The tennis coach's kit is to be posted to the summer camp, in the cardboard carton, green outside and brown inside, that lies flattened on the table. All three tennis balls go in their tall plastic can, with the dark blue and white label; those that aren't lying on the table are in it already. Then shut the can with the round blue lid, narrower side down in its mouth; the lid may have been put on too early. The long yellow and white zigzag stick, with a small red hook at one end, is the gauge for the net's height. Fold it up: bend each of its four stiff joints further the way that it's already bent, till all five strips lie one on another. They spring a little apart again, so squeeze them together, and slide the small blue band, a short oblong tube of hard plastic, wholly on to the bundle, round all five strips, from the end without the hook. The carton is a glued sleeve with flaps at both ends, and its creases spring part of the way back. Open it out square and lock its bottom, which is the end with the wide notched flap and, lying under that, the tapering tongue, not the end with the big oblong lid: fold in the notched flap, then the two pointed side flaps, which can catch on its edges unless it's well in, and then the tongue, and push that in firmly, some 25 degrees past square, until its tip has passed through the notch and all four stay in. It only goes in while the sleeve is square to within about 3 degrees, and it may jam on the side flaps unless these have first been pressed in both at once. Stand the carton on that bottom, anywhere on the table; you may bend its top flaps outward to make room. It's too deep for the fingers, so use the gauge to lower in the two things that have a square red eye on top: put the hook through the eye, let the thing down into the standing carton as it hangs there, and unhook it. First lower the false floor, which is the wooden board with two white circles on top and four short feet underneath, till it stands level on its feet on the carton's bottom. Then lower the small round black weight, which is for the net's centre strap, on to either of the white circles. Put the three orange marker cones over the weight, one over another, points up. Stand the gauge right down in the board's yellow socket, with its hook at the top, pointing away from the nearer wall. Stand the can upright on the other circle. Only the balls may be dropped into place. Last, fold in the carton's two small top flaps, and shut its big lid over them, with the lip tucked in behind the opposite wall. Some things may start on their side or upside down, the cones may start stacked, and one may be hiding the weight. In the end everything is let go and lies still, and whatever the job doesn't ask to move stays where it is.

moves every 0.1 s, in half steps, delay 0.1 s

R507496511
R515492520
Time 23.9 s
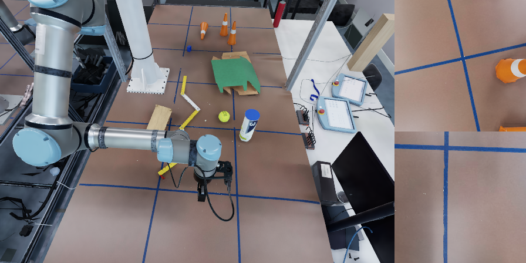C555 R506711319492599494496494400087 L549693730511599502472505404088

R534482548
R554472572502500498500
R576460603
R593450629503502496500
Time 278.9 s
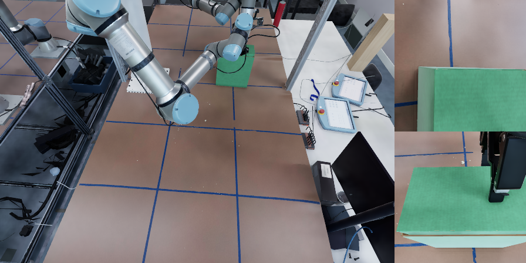C555 R558682506505588546599501489000 L572692538495593464490464407080

R500486486
R501490492
R501492494
R501494496
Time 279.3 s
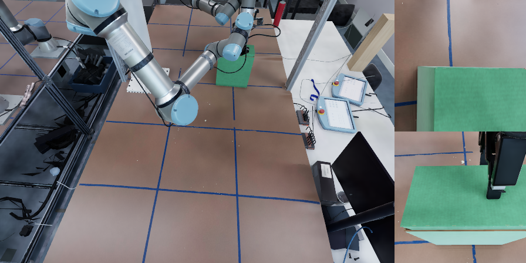C555 R558681505505588546599501489000 L571692538495593464490464407080

R501494496
R502496498
hold
hold
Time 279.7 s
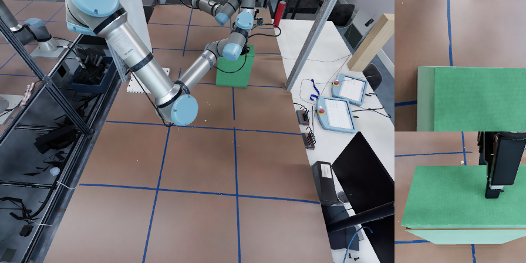C555 R558680505505588546599500488000 L571692538495593464490464407080

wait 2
L502502500504502498500
L502502498508502497500
L502506498516504496500
L501508494522504497500
L497510492524504497500
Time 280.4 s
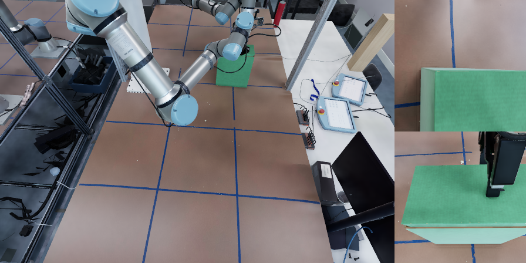C555 R558680505505588546599500488000 L572692539496595468489468406080

L497510494522502497500
L495508495516502500500
L495506495510502501500
L495504495
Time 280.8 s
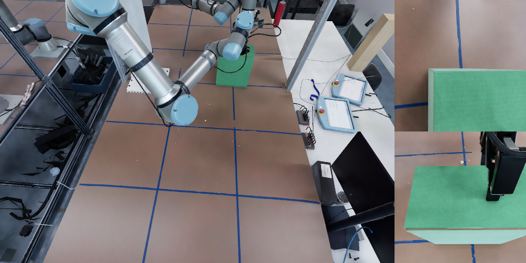C555 R558680505505588546599500488000 L573693538497597477488476404080

L495504495
L496504497
L496504497
L496504497
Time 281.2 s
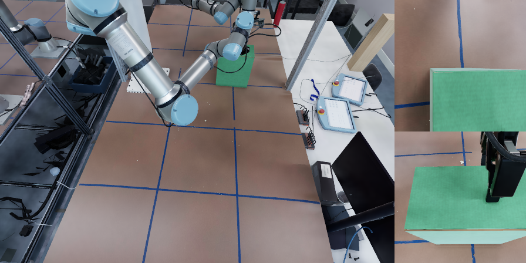C555 R558680505505588546599500488000 L572693538497597478487478403080

L496504499
L496504499
L496504501
L496504501
L496504501
L498504500
L498504500
L498504500
L496504501
R499490490500500500515 L497492506
R497480480500500500515 L500478514
R494458456500500500540 L503450536
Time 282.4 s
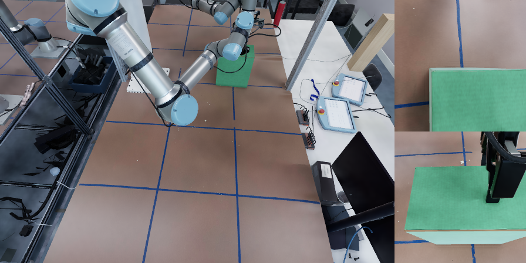C555 R558680505505588546599501488000 L572693538496598478487478403080

R493436432500500500540 L507422554
R492426420500500500540 L516400591
R491420414500500500540 L518390621
R492430426500500500540 L520388639498498498506
